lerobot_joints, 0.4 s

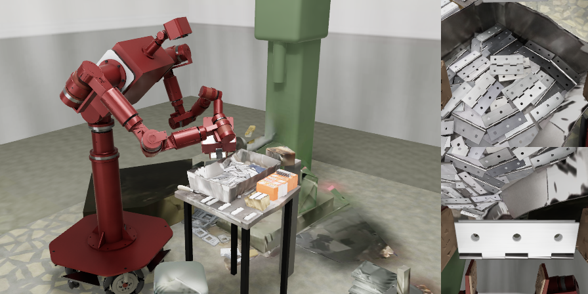R joints 2 86 44 -67 72 86 107, 386 -4 167, -24 60 -76, -91 -41 -4, 63. L joints 27 90 -57 -112 -36 79 25, 349 99 177, 27 -74 -62, -94 -34 0, 74. Camera 1001 -1681 858, -32 88 -34, 94 34 0
{"right_j1.pos": 2.5, "right_j2.pos": 85.8, "right_j3.pos": 44.1, "right_j4.pos": -67.5, "right_j5.pos": 72.2, "right_j6.pos": 85.9, "right_j7.pos": 106.6, "right_grip.pos": 85, "left_j1.pos": 26.7, "left_j2.pos": 89.9, "left_j3.pos": -56.7, "left_j4.pos": -112.0, "left_j5.pos": -35.7, "left_j6.pos": 79.4, "left_j7.pos": 24.8, "left_grip.pos": 100}

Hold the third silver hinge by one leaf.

{"right_j1.pos": -0.7, "right_j2.pos": 86.2, "right_j3.pos": 45.4, "right_j4.pos": -68.1, "right_j5.pos": 73.2, "right_j6.pos": 83.1, "right_j7.pos": 109.4, "right_grip.pos": 67, "left_j1.pos": 24.7, "left_j2.pos": 94.3, "left_j3.pos": -52.7, "left_j4.pos": -103.9, "left_j5.pos": -31.7, "left_j6.pos": 75.9, "left_j7.pos": 24.7, "left_grip.pos": 100}
